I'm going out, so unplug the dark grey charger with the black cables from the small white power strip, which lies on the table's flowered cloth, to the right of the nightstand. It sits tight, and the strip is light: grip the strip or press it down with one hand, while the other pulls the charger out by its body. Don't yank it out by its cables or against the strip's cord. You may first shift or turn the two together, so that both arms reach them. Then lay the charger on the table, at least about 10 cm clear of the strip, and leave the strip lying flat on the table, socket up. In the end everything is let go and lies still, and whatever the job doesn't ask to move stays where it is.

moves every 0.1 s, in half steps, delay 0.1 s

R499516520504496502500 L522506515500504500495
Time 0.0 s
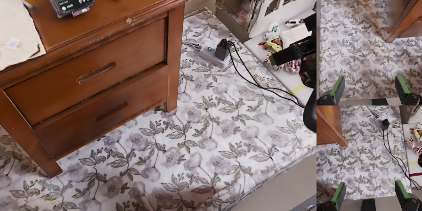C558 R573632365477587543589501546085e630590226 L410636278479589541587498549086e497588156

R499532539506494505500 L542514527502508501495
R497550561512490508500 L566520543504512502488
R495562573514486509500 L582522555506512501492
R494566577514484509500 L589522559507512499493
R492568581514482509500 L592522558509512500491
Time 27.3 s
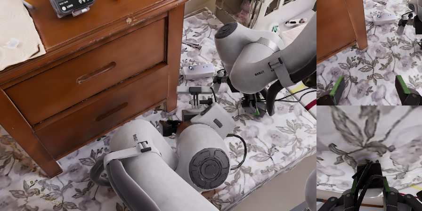C558 R588724385547587482536501593041e612582333 L521682350499575567600499502086e504573221

R509514509
R504510506
R501506503
hold
hold
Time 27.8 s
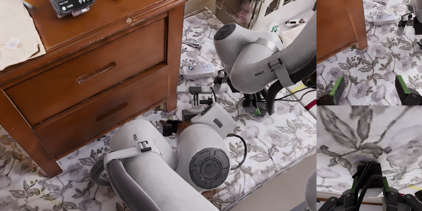C558 R589725386548586482536500593041e613584334 L521682350499574567600499502086e504573221

hold
hold
hold
hold
hold
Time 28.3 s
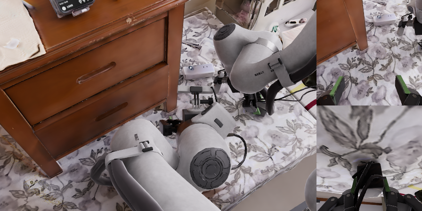C558 R589725386548586482536500593041e613584335 L521682351499574567600500502086e504573221

hold
R500502500500500500532
R500502500500500500532
R500502500500500500532
R500500500500500500526
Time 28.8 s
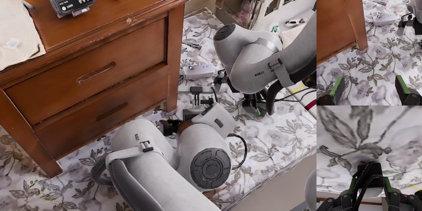C558 R589726386548586482536500593056e613584335 L521682351499574567600500502086e505573221

R497498501500500500517
R497498501500500500509
hold
hold
hold
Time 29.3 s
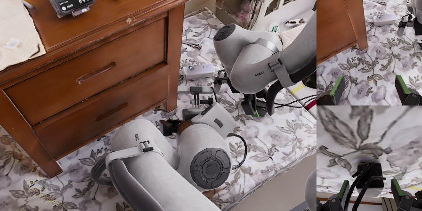C558 R589726386548586482536500593074e613584335 L521682351499574567600500502086e505573221

hold
hold
hold
hold
R498470499
R495444502
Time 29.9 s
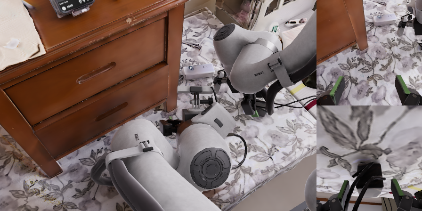C558 R589726386548586482535500594074e613583333 L521682351499574567600500502086e505573221

R493400501501500507500
R497364496503500512500
R508356493507498523505
R521366484512498530505
R532390475516496536508
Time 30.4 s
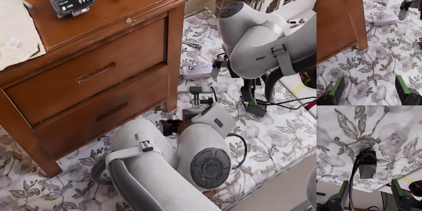C558 R583707390535592484537502593079e609574321 L521682351499574567600500502086e505573221

R540416468515496534500
R548444470515496519500
R551452473518496513500
R544452477521496517500
R537464483516496512500
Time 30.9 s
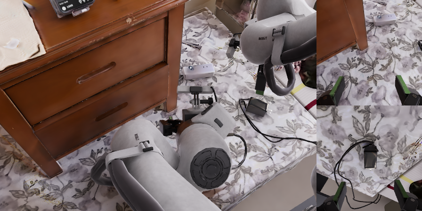C558 R584694388512599491537504593083e592564296 L521682351499574567600500502086e505573221

R532476489513496506500
R521494488507496499500
R511506487
R508510488
R508510488
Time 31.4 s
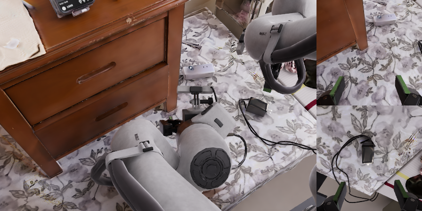C558 R587690387510599496536500593083e583564287 L521682351499574567600500502086e505573221

R507508490
R507504495
R504500497
hold
hold
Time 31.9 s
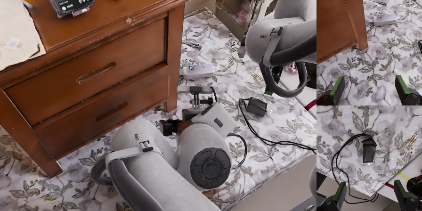C558 R588691386510599496536500593083e583565286 L521682351499574567600500502086e505573221

hold
hold
hold
hold
hold
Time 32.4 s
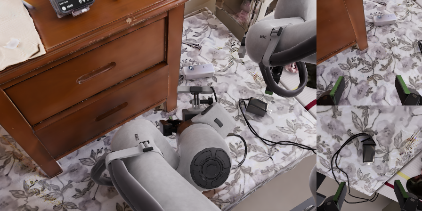C558 R588691386510599497536499593083e582565286 L521682351499574567600500502086e505573221

hold
hold
hold
hold
hold
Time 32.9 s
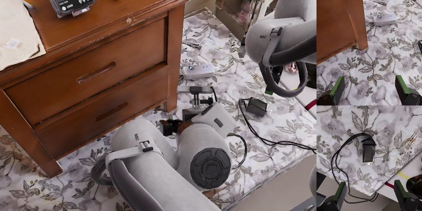C558 R588691386510599497536499593083e582565286 L521682351499574567600500502086e505573221

hold
hold
hold
hold
hold
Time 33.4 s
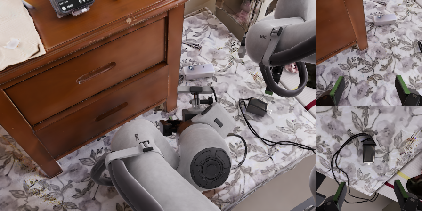C558 R588691386510599497536500593083e582565286 L521682351499574567600500502086e505573221

done
